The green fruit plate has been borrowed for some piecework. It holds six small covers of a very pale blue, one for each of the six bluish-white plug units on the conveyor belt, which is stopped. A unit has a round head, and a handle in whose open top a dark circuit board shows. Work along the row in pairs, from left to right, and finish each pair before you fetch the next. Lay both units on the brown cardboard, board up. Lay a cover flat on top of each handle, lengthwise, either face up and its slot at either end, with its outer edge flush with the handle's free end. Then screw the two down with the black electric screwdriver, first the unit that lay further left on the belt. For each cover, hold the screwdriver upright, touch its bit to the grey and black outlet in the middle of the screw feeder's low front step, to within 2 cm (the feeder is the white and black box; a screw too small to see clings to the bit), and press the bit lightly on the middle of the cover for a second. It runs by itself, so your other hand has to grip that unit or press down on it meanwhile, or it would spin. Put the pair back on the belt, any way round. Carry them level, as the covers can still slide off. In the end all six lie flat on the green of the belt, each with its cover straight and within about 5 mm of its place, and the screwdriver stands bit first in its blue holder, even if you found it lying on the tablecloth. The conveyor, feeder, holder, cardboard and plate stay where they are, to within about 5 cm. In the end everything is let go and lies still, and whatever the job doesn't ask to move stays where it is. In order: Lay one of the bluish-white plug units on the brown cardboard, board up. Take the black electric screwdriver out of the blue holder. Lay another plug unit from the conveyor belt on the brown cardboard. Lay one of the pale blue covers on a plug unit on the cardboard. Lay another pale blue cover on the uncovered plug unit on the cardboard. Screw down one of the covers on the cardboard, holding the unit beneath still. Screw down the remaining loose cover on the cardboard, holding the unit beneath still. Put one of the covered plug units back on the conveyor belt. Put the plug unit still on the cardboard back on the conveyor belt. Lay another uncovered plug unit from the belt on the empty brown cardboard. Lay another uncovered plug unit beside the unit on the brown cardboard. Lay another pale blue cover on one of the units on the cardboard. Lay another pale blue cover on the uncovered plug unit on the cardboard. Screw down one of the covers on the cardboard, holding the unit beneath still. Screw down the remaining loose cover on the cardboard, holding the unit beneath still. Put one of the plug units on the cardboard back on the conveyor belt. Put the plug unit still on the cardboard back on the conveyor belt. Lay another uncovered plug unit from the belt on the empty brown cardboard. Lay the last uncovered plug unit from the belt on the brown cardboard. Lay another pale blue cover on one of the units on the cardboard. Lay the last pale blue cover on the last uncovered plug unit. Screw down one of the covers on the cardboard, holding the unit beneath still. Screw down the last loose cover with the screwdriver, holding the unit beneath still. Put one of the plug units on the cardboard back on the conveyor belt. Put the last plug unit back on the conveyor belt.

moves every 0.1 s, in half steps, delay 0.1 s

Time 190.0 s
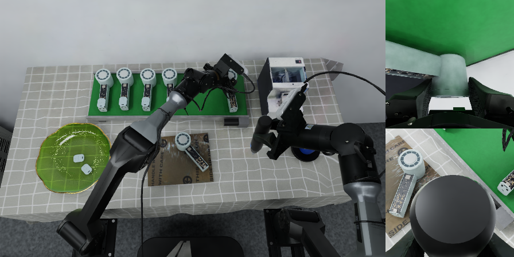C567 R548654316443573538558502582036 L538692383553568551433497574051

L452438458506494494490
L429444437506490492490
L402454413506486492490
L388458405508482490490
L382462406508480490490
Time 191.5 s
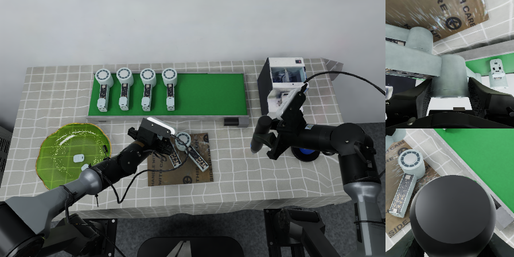C567 R548654316443573538558502582036 L479686327531565569409499542051

L461566486502458500490
L480556495502480498490
L494544502504492498490
L498530504
L500520504
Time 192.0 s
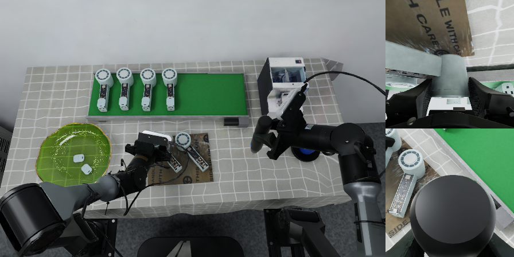C567 R548654316443573538558502582036 L473698324516566573402499522051

L498510504
L498502504
L496498504
L496498504
L496496504504498500525
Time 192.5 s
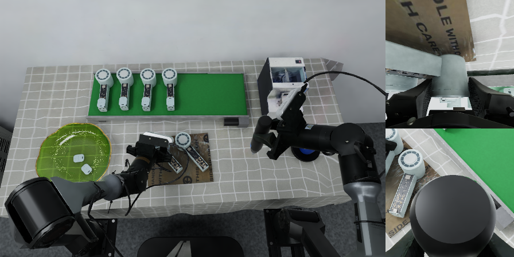C567 R548654316443573538558502582036 L474700324516566574402499522051

L496496504504498500525
L496498504504498502517
hold
L496494502
L494490504
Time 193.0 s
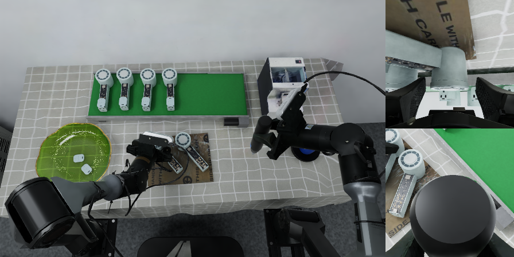C567 R548654316443573538558502582036 L474700325516565575402499521075

L492480506502498504500
L492470506502496504500
L494458504
L496448502
L512440511493500482500
